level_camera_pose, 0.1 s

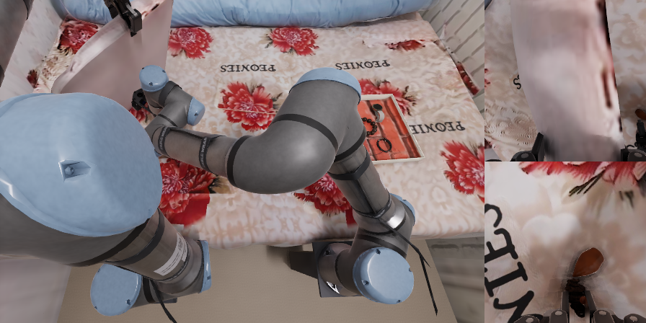R -302 714 466, -21 97 10, 42 -1 91, 17. L -338 376 602, -31 92 25, 72 40 -58, 62. Camera 739, 2 91 41, 100 -2 0
R424678367479597510542499591017 L416594401469592525572540442062

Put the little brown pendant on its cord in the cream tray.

R438665368479597510542499591000 L416595400470592524572539442023
